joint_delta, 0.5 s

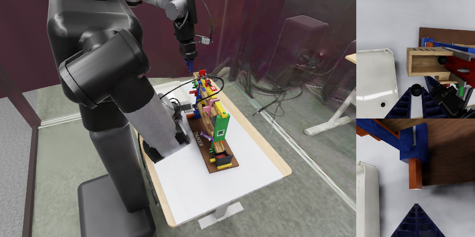R joints -30 -15 80 -88 19 54 28, 287 89 37, 61 34 -71, -11 -86 -51, 0. L joints -65 71 -59 -114 82 70 33, 368 167 258, 16 -21 -97, -6 -98 20, 16. Camera -19 -605 821, 26 64 -72, 92 -38 0

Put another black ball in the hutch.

L482474502532501501531484
